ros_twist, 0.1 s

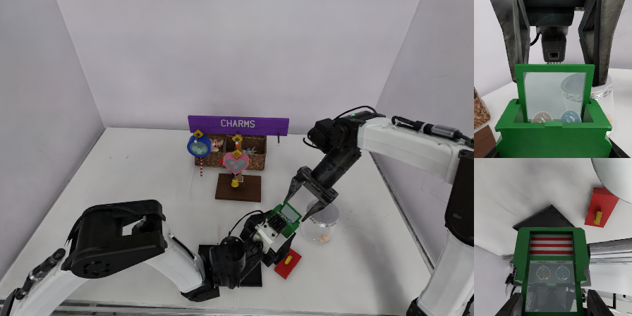R 248 -159 167, -28 55 -79, -67 -70 -26, 52. L 235 -125 110, 72 -69 2, -67 -70 -25, 74. Camera -163 -11 691, 75 0 -67, 2 -100 2

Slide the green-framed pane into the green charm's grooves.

right_twist: {linear: {x: 0.000, y: 0.000, z: 0.000}, angular: {x: 0.00, y: 0.00, z: 0.00}}
right_gripper: {position: 0.049}
left_twist: {linear: {x: -0.007, y: 0.001, z: 0.020}, angular: {x: -0.02, y: -0.03, z: -0.04}}
left_gripper: {position: 0.068}
